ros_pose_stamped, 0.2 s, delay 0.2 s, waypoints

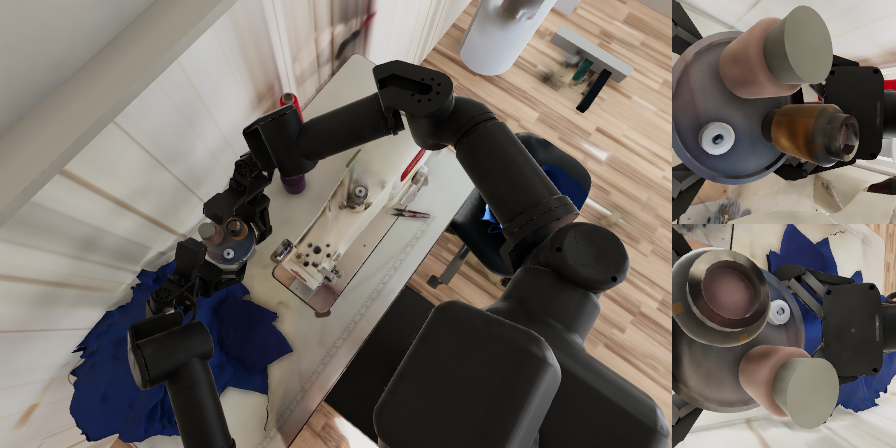R 503 -14 119, -5 59 -81, 100 9 1, 95. L 496 42 115, 11 -72 -68, -99 -15 0, 94. Camera 202 12 951, 15 -21 -97, -80 -60 0
right_pose: {position: {x: 0.5033, y: -0.0135, z: 0.1190}, orientation: {x: -0.639, y: -0.704, z: -0.213, w: 0.227}}
right_gripper: {position: 0.0952}
left_pose: {position: {x: 0.4964, y: 0.0421, z: 0.1150}, orientation: {x: 0.695, y: -0.597, z: 0.304, w: 0.259}}
left_gripper: {position: 0.0944}

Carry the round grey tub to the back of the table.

right_pose: {position: {x: 0.5123, y: -0.0287, z: 0.1031}, orientation: {x: -0.649, y: -0.694, z: -0.213, w: 0.225}}
right_gripper: {position: 0.0859}
left_pose: {position: {x: 0.5060, y: 0.0229, z: 0.1018}, orientation: {x: 0.684, y: -0.609, z: 0.301, w: 0.266}}
left_gripper: {position: 0.0885}
